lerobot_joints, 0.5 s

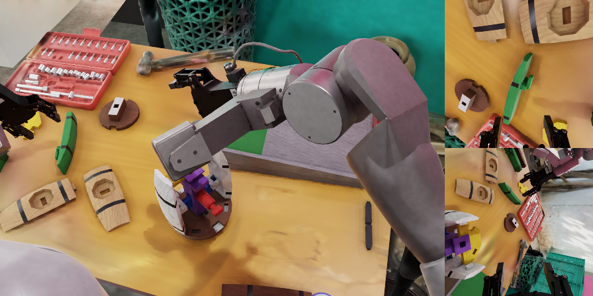R joints 27 45 -32 -115 -24 -13 55, 429 -37 273, 38 73 -56, 41 41 81, 57. L joints -63 55 81 -70 34 -37 -41, 519 316 79, 27 -24 -93, -48 81 -34, 60. Camera 12 -202 725, 60 17 -78, 19 -98 -8
{"right_j1.pos": 27.4, "right_j2.pos": 45.4, "right_j3.pos": -32.1, "right_j4.pos": -115.2, "right_j5.pos": -23.7, "right_j6.pos": -13.2, "right_j7.pos": 55.3, "right_grip.pos": 82, "left_j1.pos": -62.7, "left_j2.pos": 55.1, "left_j3.pos": 80.8, "left_j4.pos": -70.1, "left_j5.pos": 34.0, "left_j6.pos": -37.3, "left_j7.pos": -40.9, "left_grip.pos": 85}

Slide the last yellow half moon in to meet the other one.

{"right_j1.pos": 27.4, "right_j2.pos": 45.4, "right_j3.pos": -32.1, "right_j4.pos": -115.2, "right_j5.pos": -23.7, "right_j6.pos": -13.2, "right_j7.pos": 55.3, "right_grip.pos": 84, "left_j1.pos": -70.1, "left_j2.pos": 38.4, "left_j3.pos": 85.5, "left_j4.pos": -44.3, "left_j5.pos": 37.6, "left_j6.pos": -42.5, "left_j7.pos": -55.3, "left_grip.pos": 86}
